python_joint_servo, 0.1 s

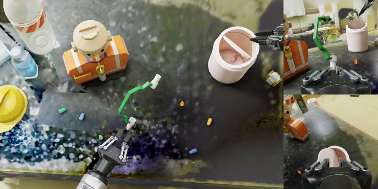R joints -15 24 -13 68 45 -34 -57, 585 -398 226, 45 56 -69, 62 -76 -21, 24. L joints 67 -54 11 -100 -14 -9 -4, 428 6 88, 76 -62 -20, -65 -75 -14, 15. Camera 160 19 1231, 30 -6 -95, -19 -98 0
right.servo_j([-0.265, 0.416, -0.221, 1.185, 0.780, -0.598, -1.001])
right.gripper.move(0.024)
left.servo_j([1.167, -0.948, 0.194, -1.744, -0.241, -0.149, -0.065])
left.gripper.move(0.015)

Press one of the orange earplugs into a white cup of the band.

right.servo_j([-0.540, 0.233, -0.098, 1.630, 1.178, -0.624, -0.474])
right.gripper.move(0.026)
left.gripper.move(0.000)
